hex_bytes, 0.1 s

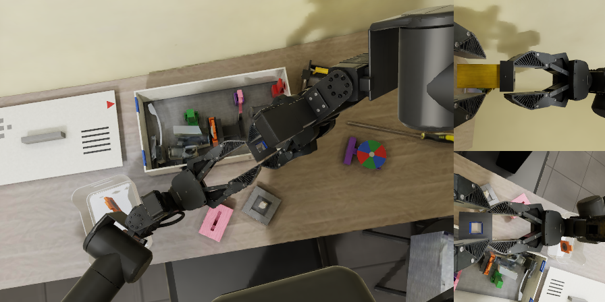R 59 691 124, -43 87 -24, -50 0 87, 41. L 44 743 116, 85 -22 48, 49 0 -87, 48. Camera 990, 0 99 17, 100 0 0

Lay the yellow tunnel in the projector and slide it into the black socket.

800800800800800800FFF7FD7FD8278008008008DB
